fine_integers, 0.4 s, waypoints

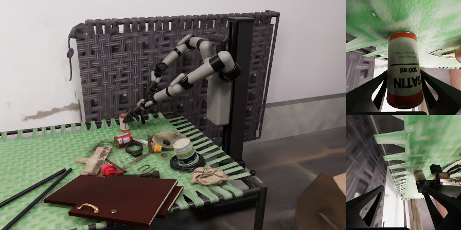R 360 -374 194, 48 -1 -88, 4 100 1, 89. L 546 -259 100, 74 -24 -62, 25 97 -7, 67. Camera 917 1699 848, -32 -88 -34, -94 34 0
36002,-37399,19377,510,26458,19,8931,54650,-25880,10010,2507,22383,-2146,6746

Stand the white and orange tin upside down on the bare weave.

36009,-37394,19381,518,26467,24,8909,54558,-25793,9754,2520,22499,-2149,8964
